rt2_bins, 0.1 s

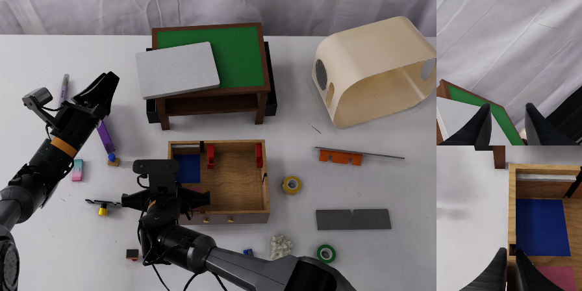R 353 113 75, 70 3 -72, 4 -100 -1, 6. L 474 215 260, 87 -48 12, -40 -55 73, 28. Camera -9 8 972, 45 1 -89, 2 -100 0

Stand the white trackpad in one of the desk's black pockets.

0 128 128 128 128 128 128 255 129 126 121 116 137 128 170
